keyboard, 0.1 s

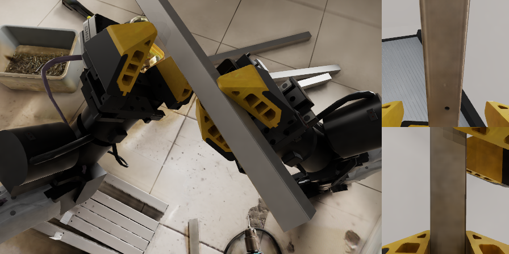R 30 200 115, -75 -66 6, -63 69 -35, 22. L -15 206 177, 65 -66 37, -59 -75 -31, 65. Camera 683, 3 92 39, 100 -3 0

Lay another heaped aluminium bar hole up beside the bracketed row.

R> x22 L> x24
